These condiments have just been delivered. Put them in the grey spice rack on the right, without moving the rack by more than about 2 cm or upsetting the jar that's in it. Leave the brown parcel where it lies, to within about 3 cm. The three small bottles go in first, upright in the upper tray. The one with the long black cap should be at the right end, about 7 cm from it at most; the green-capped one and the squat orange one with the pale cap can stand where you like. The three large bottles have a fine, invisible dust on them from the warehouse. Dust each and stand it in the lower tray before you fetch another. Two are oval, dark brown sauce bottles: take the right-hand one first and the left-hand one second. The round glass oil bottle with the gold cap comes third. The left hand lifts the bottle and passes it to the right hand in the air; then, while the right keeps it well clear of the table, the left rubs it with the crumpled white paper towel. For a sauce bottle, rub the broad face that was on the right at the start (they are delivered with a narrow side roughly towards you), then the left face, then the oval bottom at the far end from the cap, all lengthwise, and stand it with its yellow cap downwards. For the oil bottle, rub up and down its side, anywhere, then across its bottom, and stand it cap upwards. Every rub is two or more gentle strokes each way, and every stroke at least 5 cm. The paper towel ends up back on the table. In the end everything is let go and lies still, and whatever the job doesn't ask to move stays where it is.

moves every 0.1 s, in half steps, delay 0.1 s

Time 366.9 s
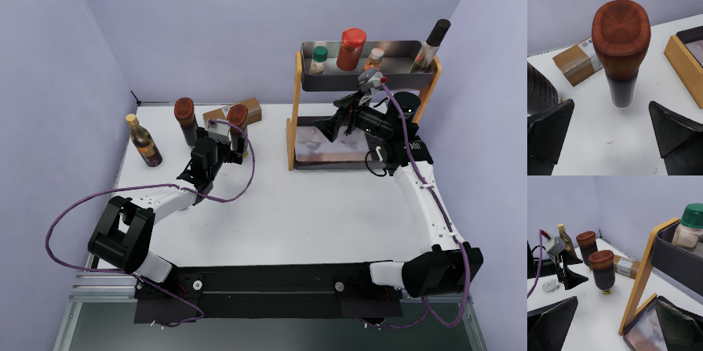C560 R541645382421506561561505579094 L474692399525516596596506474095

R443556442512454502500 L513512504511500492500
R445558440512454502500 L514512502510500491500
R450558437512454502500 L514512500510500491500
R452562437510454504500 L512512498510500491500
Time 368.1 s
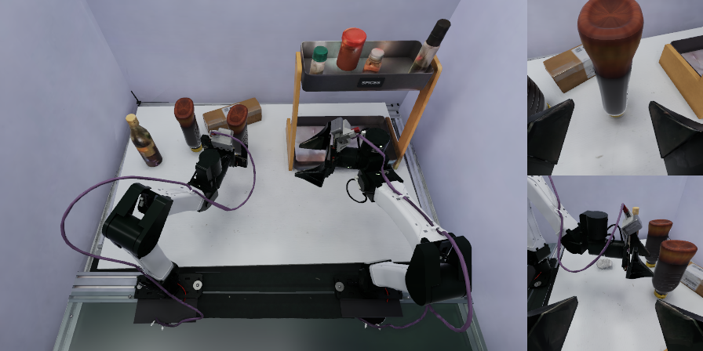C560 R526667360401500516516500599094 L477697400525504597597502474095

R484546475498480502500 L505512495
R485540479498482502500 L505510493
R487538480496484499500 L505510493503500496500
R487536480494486499500 L505512493
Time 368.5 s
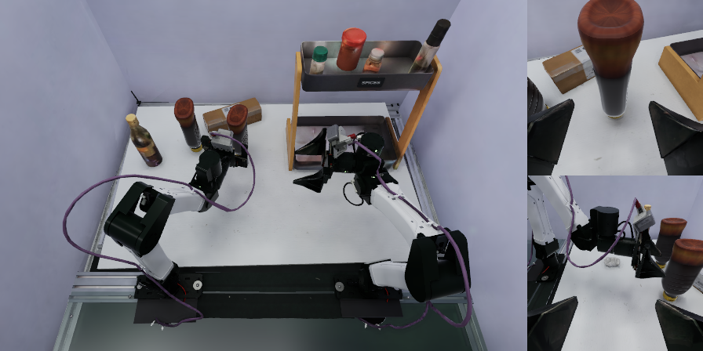C560 R524671358401500510510499599094 L477697400525503597597502475095

R487536480494486499500 L505514493
R489540482492486499500 L505512495
R490536486492488499500 L505508495
R494532489494492499500 L505508495
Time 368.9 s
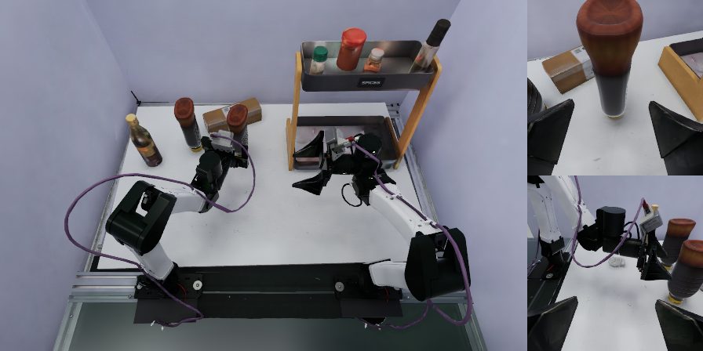C560 R523672356400500506506499600094 L478697400525502597597501475095

R493528491494494499500 L505510493
R493526491494494499500 L503510494
R495524491494494499500 L501508496
R495524491494494499500
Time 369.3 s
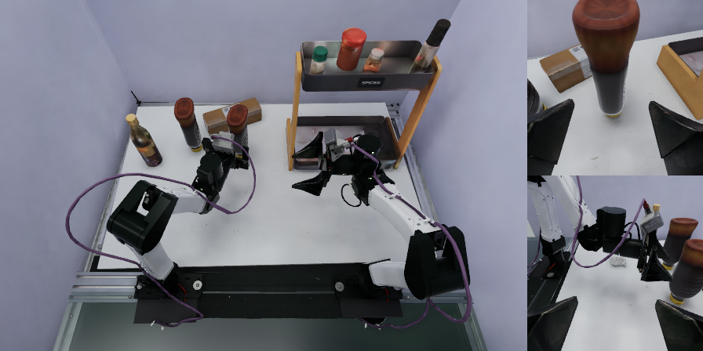C560 R523673356400500505505499600094 L478699399526503597597501474095

R495524493494494499500
R496516497494496499500
R498508500
hold
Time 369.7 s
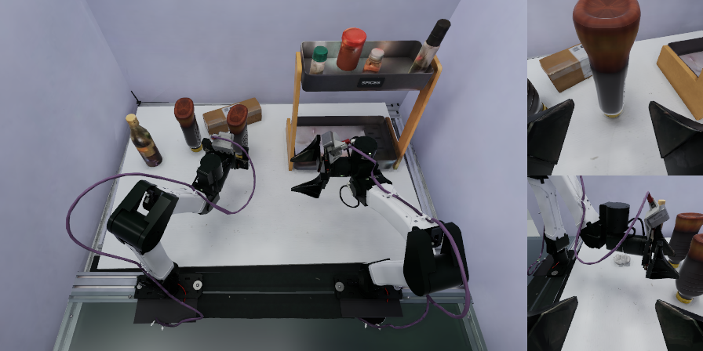C560 R522676355400500503503502600094 L478698399525502597597500475095

hold
hold
L505502529500504500500
L509506554500510500500
L511502557500510500500
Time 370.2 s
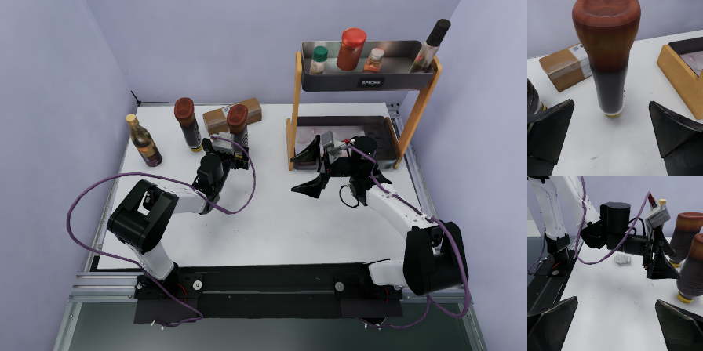C560 R522676355400500502502502600094 L479701401526504596596501474095

L514488563504510499500
L517476558507508497500
L521480556506508499500
L518486552504506499500
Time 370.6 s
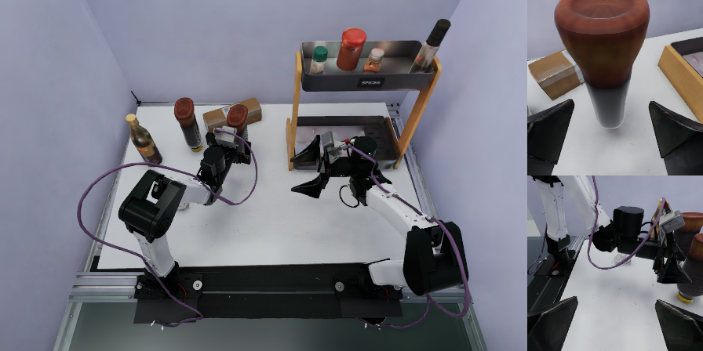C560 R522676355400500502502502600094 L481702408528503596596500471095

L511488544
L504486535
L503486531
L503486529
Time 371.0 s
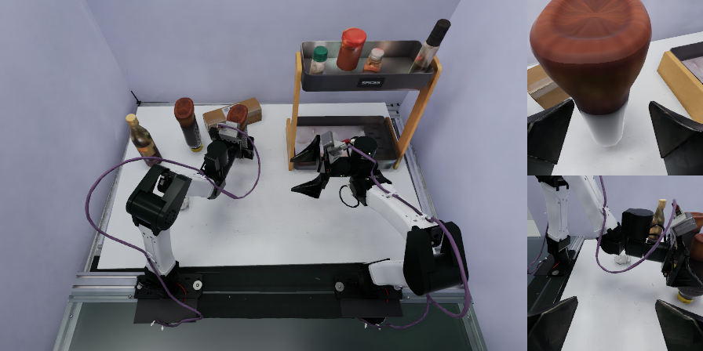C560 R522676355400500502502502600094 L483702413530502595596500470095

L505488531
L505490533
L503492533
L501492529
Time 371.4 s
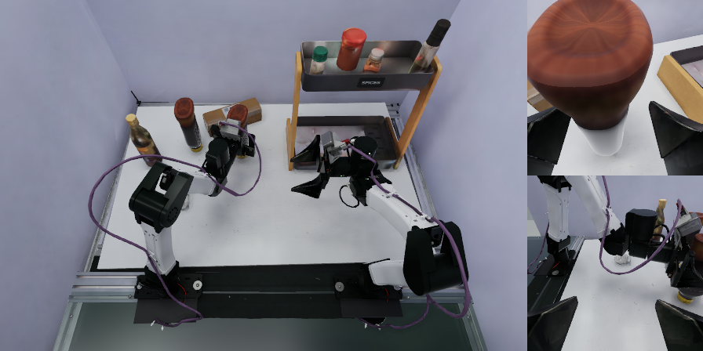C560 R522676355400500502502502600094 L484702416530501595595500470095

L500492522
L499490516
L498490514
L498490514
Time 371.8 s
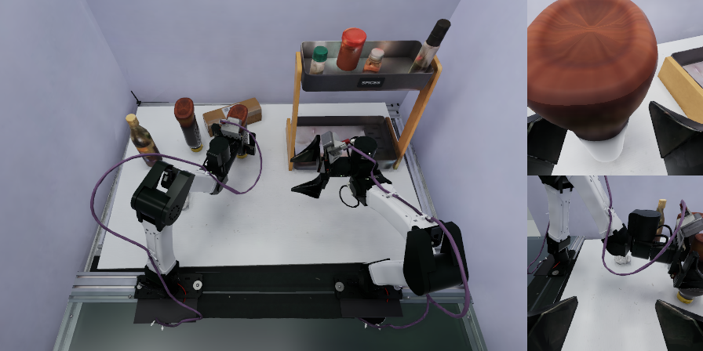C560 R522676355400500502502502600094 L484702417530502595595500470095

L498490514
L498492512
L499496508
hold
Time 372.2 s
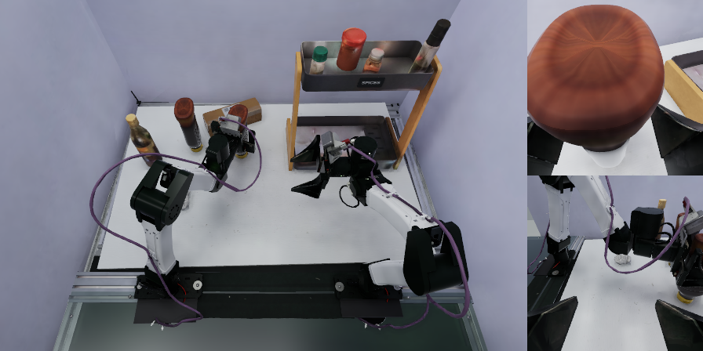C560 R522676355400500502502502600094 L484700418530501595595500470095

hold
hold
hold
hold
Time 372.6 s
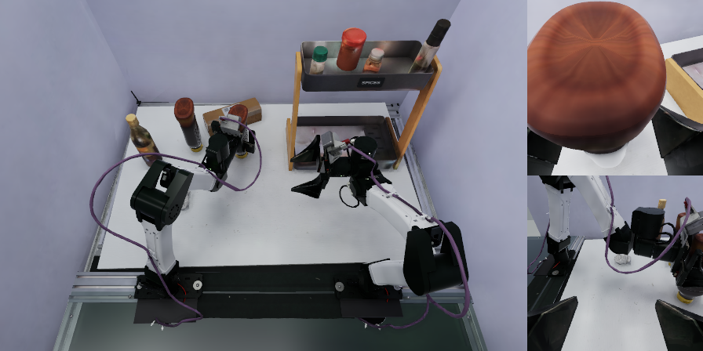C560 R522676355400500502502502600094 L484701418531502595595500469095

hold
L498498500500500500460
L498498500500500500460
L500498500500500500460
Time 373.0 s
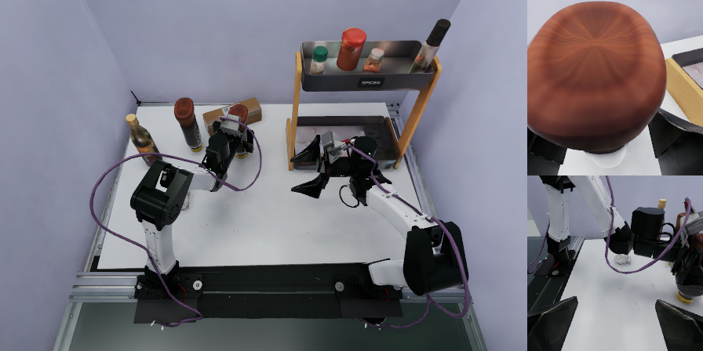C560 R522676355400500502502502600094 L484701419531502595595500469060

L502498498500502500460
L504498499500502500460
L504498499500502500460
L504478499
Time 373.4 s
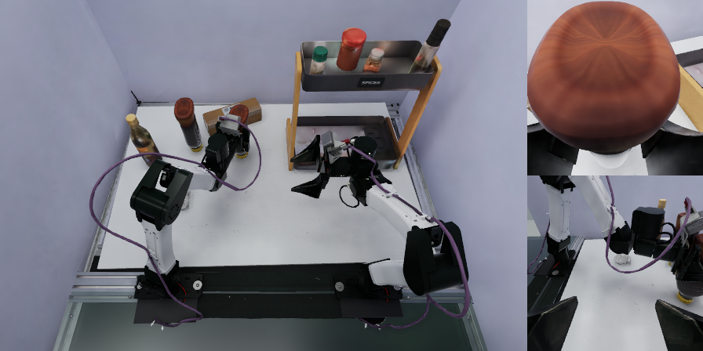C560 R522676355400500502502502600094 L484701419530502595595500470059

L504458499
L502424498
L501392496
L508372479505510497490
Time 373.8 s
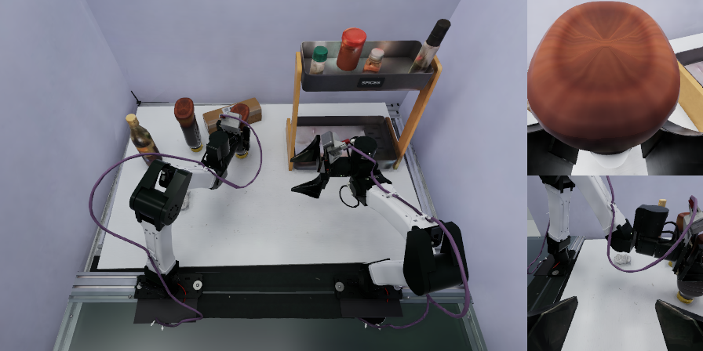C560 R522676355400500502502502600094 L484701419531509595595501469059

L513350470513516494490
L514350476522514489490
L512350490531510487490
L508348503537504484490
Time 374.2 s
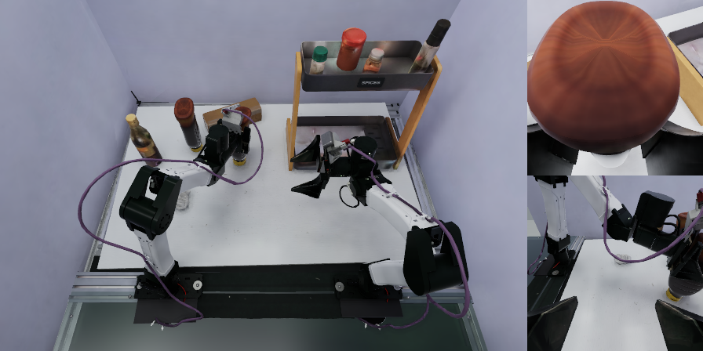C560 R522676355400500502502502600094 L485702413536523590593501463059

L506346511541502483490
L506346511542500481490
L504346513542500481490
L504348513542500481490
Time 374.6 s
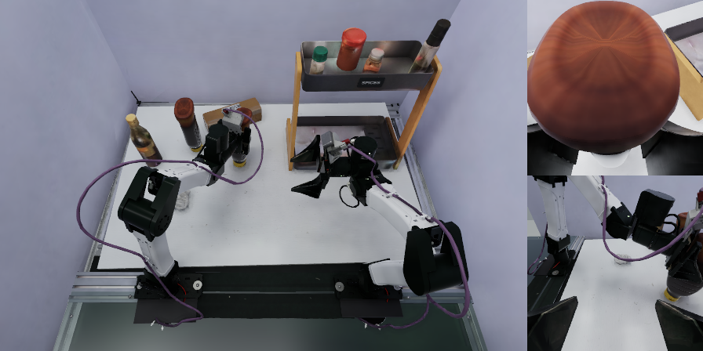C560 R522676355400500502502502600094 L485701413537523590593501462059

L504356515541500483490
L513366492535512484490
L521390471527524486490
L531418446518538491490
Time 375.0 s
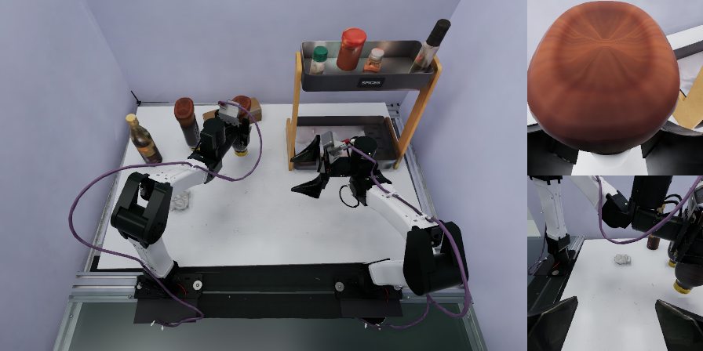C560 R522676355400500502502502600094 L486685413540510591592500460059

L538444431511546496490
L544472420502552498490
L545498412497556504490
L546522406493558505490
